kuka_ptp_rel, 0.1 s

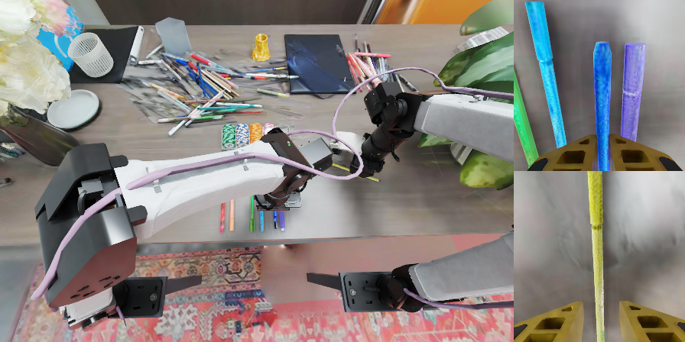R joints 4 101 63 -51 0 -62, 306 -289 33, 3 0 -100, 91 -41 2, 23. L joints -61 124 96 -60 0 -61, 204 -55 30, 1 -3 -100, 1 -100 3, 6. Camera 56 -2 553, 42 -2 -91, -2 -100 1

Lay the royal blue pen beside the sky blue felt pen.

R: PTP_REL {A1 -0.12, A2 0.47, A3 -0.51, A4 0.88, A5 0.00, A6 -0.12}
R: GRIP(24.6)
L: PTP_REL {A1 0.04, A2 -0.05, A3 -0.12, A4 0.17, A5 0.05, A6 -0.06}
L: GRIP(0.0)
